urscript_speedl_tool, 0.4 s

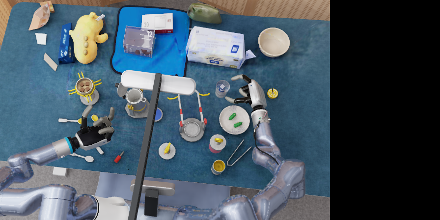R 249 1438 576, -93 19 33, 33 -1 94, 70, tips -20 84 132, -30 147 139, -27 82 75, -44 82 67, -61 88 57. L -213 1295 447, 5 -24 97, 77 63 12, 72, tips 40 80 128, 56 145 137, 54 83 87, 90 89 99, 80 91 59. Camera 1505, 0 95 32, 100 0 0

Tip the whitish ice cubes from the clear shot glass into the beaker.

speedl(in_tool([-0.009, 0.002, 0.005, -0.02, 0.03, 0.02]), a=5) # right
rq_move(89) # right
set_thumb([0.000, 0.000, 0.000]) # right
set_index([0.000, 0.000, 0.000]) # right
set_middle([0.000, 0.000, 0.000]) # right
set_ring([0.000, 0.000, 0.000]) # right
set_little([0.000, 0.000, 0.000]) # right
speedl(in_tool([0.000, 0.000, 0.000, 0.00, 0.00, 0.00]), a=5) # left
rq_move(60) # left
set_thumb([0.000, 0.000, 0.000]) # left
set_index([0.000, 0.002, 0.000]) # left
set_middle([0.000, 0.000, 0.000]) # left
set_ring([0.000, 0.000, 0.000]) # left
set_little([0.000, 0.000, 0.000]) # left
